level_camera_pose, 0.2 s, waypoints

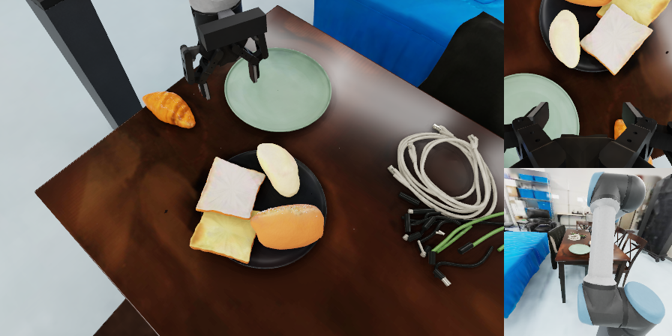R -40 473 407, 9 98 -18, -91 1 -41, 85. Camera 652, 0 89 45, 100 0 0
R490618352509598482409501459085

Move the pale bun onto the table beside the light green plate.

R503625340510597480411500454085
